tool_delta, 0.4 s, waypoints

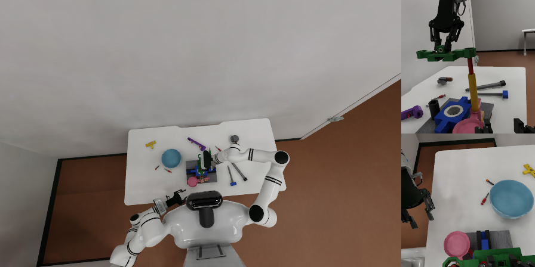R -5 1135 217, -49 87 -5, -8 1 100, 22. L -114 1238 50, 82 31 48, 47 11 -88, 37. Camera 1396, -1 93 36, 100 1 0

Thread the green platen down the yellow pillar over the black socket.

R481501535500500500478 L500500500500500500501
